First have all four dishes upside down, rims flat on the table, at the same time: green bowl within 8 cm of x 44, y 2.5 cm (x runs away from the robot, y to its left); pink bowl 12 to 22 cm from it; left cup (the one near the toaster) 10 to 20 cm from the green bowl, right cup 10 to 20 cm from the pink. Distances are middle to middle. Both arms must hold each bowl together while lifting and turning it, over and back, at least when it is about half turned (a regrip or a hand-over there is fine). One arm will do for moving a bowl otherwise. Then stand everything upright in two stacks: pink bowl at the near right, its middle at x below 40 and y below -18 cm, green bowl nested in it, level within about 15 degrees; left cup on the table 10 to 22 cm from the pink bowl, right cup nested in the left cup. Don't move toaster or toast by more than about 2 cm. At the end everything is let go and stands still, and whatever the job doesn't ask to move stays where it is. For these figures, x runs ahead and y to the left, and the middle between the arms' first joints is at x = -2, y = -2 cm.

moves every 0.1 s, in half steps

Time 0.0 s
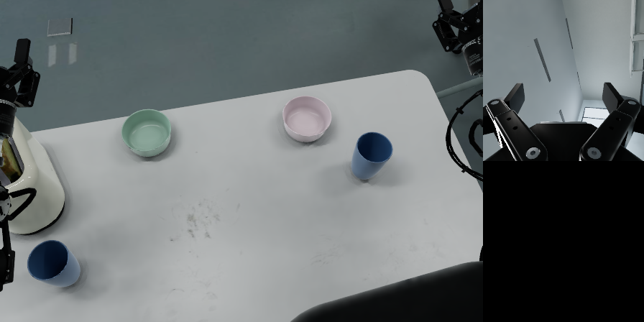C562 R589620398470465589528408473088e608653279 L413620367507466594470410470087e419645245

R492506492501498498500 L500508494498500506500
R486512484501496498500 L500516485495502511500
R469526469499492496500 L500534471489502524500
R456536455500488494500 L501550459485504533500
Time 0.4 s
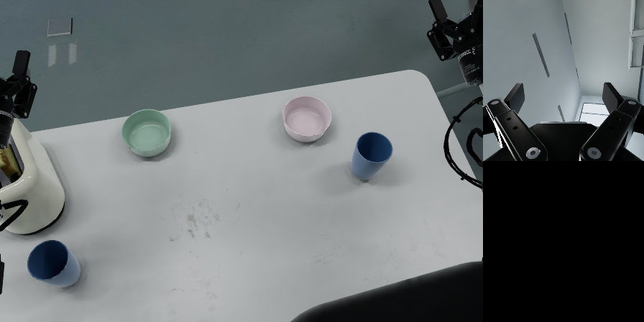C562 R585623393466466587527407474088e609656275 L414624363512472595481405474087e416644240

R442552439498484491500 L498568446478504542500
R432560428496482491500 L498578437476504550500
R426564422497482489500 L498580431476506551500
R426564420497482489500 L496582431474506549500
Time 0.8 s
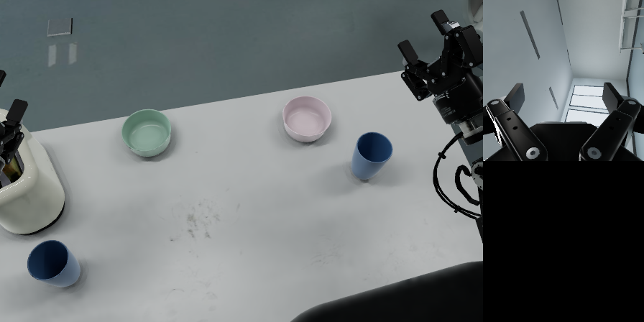C562 R571634379453470583523405478088e611662264 L414639351522494597514402490087e409639227

R426566420496480491500 L498582431474506549500
R427564418494480490500 L498582429474506551500
R427564418494482490500 L496582429474506551500
R427562418494482490500 L496582429474506551500
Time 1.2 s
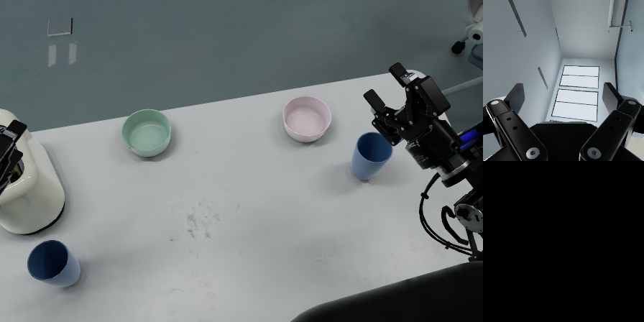C562 R556647362440477576518403484088e612665253 L414655337524520595549413506087e404630215

R427564418494482490500 L499582427474506551500
R427562418494482490500 L499580427474508551500
R427562418492484490500 L499580427474510549500
R429560419492484490500 L497580427474510549500
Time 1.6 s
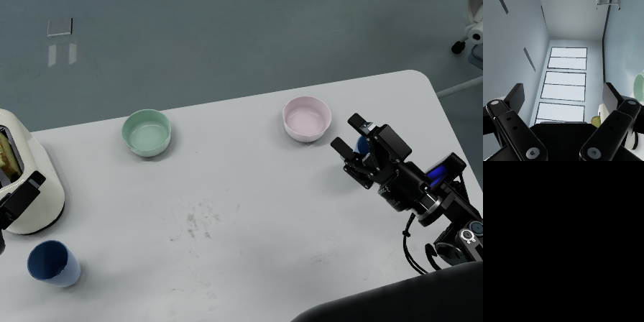C562 R540660345429485569511401490088e612667245 L413671323517544588578440515087e403620208

R429560419492482492500 L497580427474510549500
R429560419492482492500 L499580427474510549500
R429558419492484490500 L499578427477510548500
R431556419492484490500 L501576426477512546500
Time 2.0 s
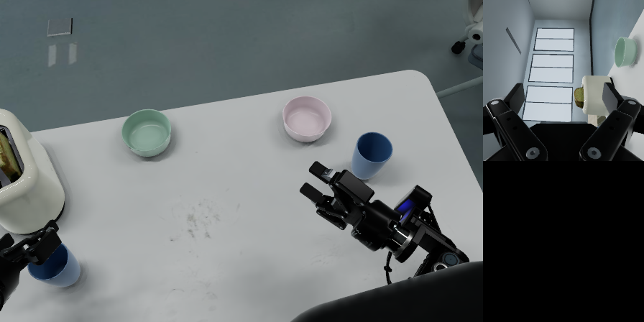C562 R526672329420494560504400496088e611668238 L412687308503562578595475516087e403615205

R440548430494486492500 L501566434479510540500
R451542443495488495500 L501556442482508535500
R467528462497492497500 L502538461490506522500
R478518475497496497500 L505528474492504512500
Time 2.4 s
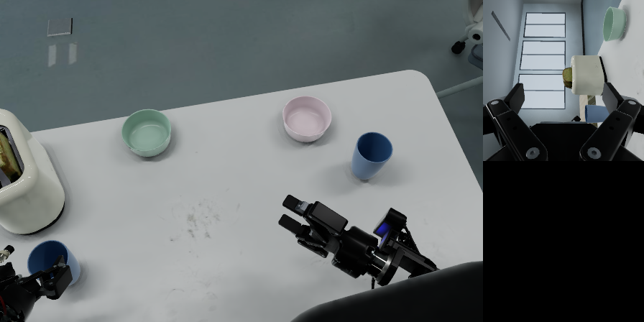C562 R517680319416499554500400499088e609669235 L411697298492570571599498512087e403614204

R489508489 L503514488496502507500
R495502495 L503506495
hold
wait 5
L503510503
